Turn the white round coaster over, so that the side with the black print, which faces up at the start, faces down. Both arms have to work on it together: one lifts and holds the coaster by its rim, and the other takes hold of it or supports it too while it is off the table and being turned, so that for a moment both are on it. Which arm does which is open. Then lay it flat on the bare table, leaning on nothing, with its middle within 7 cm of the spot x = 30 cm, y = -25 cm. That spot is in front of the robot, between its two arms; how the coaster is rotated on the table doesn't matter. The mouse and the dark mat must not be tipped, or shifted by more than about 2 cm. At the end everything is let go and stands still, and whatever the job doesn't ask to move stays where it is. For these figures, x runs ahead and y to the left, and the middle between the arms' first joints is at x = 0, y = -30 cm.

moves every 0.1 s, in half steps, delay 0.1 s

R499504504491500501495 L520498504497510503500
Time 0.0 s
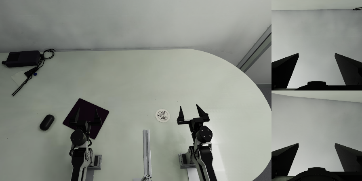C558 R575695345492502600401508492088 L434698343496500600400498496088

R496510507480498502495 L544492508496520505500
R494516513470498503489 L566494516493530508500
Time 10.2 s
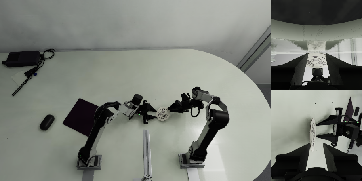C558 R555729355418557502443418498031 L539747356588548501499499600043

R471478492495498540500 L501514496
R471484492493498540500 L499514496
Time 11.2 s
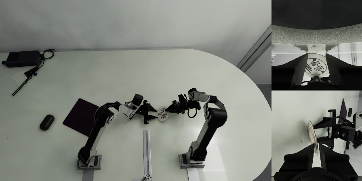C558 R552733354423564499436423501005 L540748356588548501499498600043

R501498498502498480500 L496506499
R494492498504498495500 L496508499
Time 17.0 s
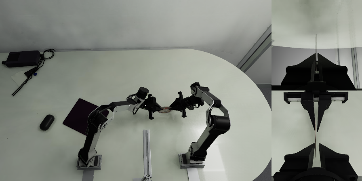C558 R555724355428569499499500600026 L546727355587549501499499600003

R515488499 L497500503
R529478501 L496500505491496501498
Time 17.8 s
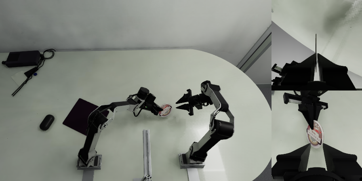C558 R565712356429569511517502599029 L546728355587550501463563568003

R508462503504530499500 L497500501408446499498
R504480499504518499500 L473502504435462500498
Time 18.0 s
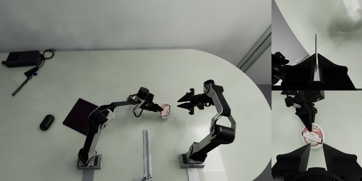C558 R566708356430569518527502596029 L545728354586550501452581533003

R503492499505506497500 L451504503460478499498
L429508506468480500498
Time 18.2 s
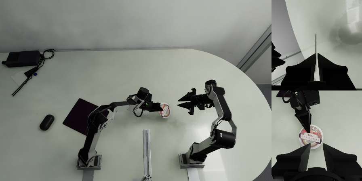C558 R566706356431569521529500596029 L543729353586550500450585517003

L417506510473480499498
L425502511479484499498
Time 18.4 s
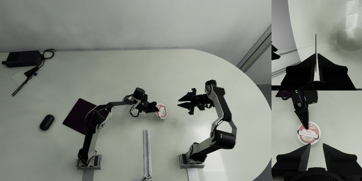C558 R566707356431569521529500596029 L536730353586551500449586506003

L424502513490490499498
L420504512
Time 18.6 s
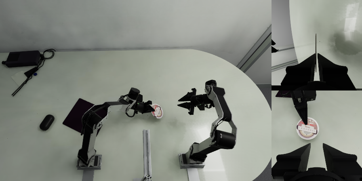C558 R566707356431569521529500596029 L530730354587550501450587501003

L425506509
L423508510
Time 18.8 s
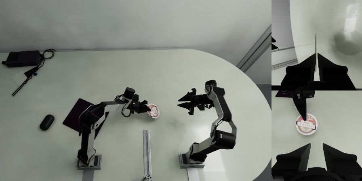C558 R566707356431569521529500596029 L523731354586550501450586501003

L420508507
L423508508
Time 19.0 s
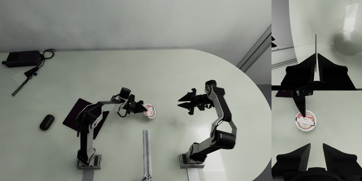C558 R566707356431569522529500596029 L517732354587550500450587502003

L423510508
L423510508
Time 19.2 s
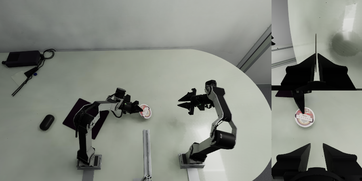C558 R566707356431569522529500596029 L511733354586550500450586502003

L428512508
L451508507
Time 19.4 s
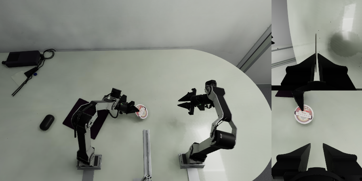C558 R566707356431569522530500596029 L505735355586550501450586501003

L460508506
L463508503
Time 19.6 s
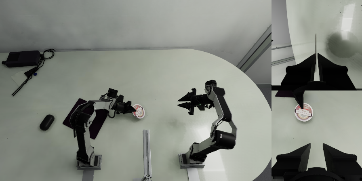C558 R566707356431569522530500596029 L502735355586550501450586501003

L463510503
L467510504
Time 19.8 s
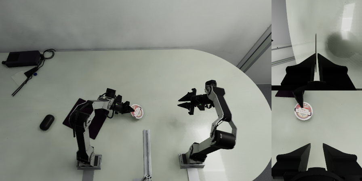C558 R566707356431569522530500596029 L499736355586550502450586502003

L472508501
L479508501
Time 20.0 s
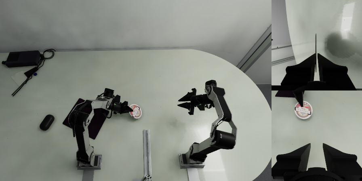C558 R566707356431569522530500596029 L497736356586550502450586501003

L483510501
L484512499
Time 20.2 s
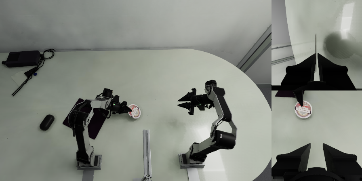C558 R566707356431569522530500596029 L496737356586550502450586501003

L484514499
L486514498
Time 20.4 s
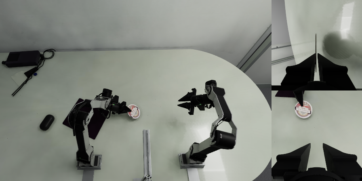C558 R566707356431569522530500596029 L495738356586550502450586501003

L490508499
L492504497
